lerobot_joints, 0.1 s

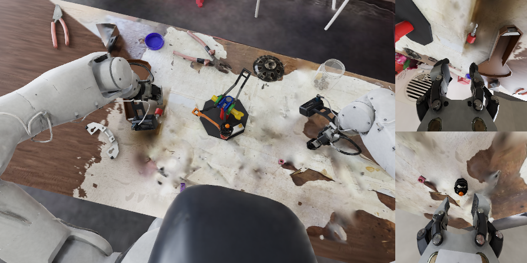R joints 48 -53 -58 -78 28 -23 69, 479 -332 93, 0 0 -100, 70 -71 0, 53. L joints 116 55 -109 -98 102 -18 36, 486 252 142, 28 -22 -93, -20 94 -28, 43. Camera 159 27 868, 31 7 -95, 22 -98 0
{"right_j1.pos": 47.6, "right_j2.pos": -53.5, "right_j3.pos": -58.4, "right_j4.pos": -77.8, "right_j5.pos": 28.2, "right_j6.pos": -23.4, "right_j7.pos": 68.6, "right_grip.pos": 44, "left_j1.pos": 116.2, "left_j2.pos": 55.2, "left_j3.pos": -108.8, "left_j4.pos": -97.8, "left_j5.pos": 101.9, "left_j6.pos": -18.3, "left_j7.pos": 35.9, "left_grip.pos": 36}

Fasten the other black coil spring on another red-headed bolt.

{"right_j1.pos": 47.6, "right_j2.pos": -53.5, "right_j3.pos": -58.4, "right_j4.pos": -77.8, "right_j5.pos": 28.2, "right_j6.pos": -23.4, "right_j7.pos": 68.6, "right_grip.pos": 45, "left_j1.pos": 122.7, "left_j2.pos": 61.9, "left_j3.pos": -109.3, "left_j4.pos": -91.0, "left_j5.pos": 105.8, "left_j6.pos": -15.7, "left_j7.pos": 42.8, "left_grip.pos": 36}
